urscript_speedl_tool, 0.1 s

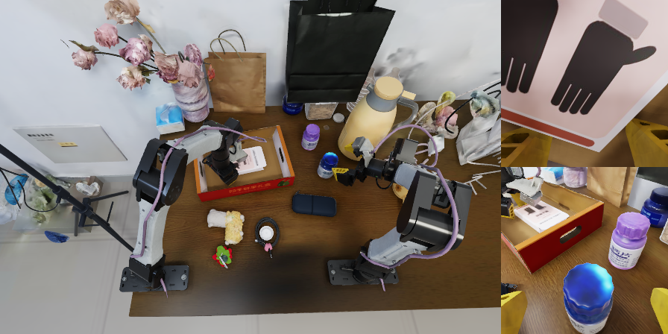R 279 797 473, -78 36 52, 55 0 83, 94. L -122 903 477, -5 100 -3, 68 1 -74, 56. Camera 919, -2 87 49, 100 2 0

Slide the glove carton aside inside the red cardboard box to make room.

speedl(in_tool([-0.001, -0.004, 0.000, 0.00, 0.00, 0.00]), a=5) # right
rq_move(0) # right
speedl(in_tool([0.065, 0.035, 0.006, 0.09, 0.27, -0.68]), a=5) # left
rq_move(58) # left
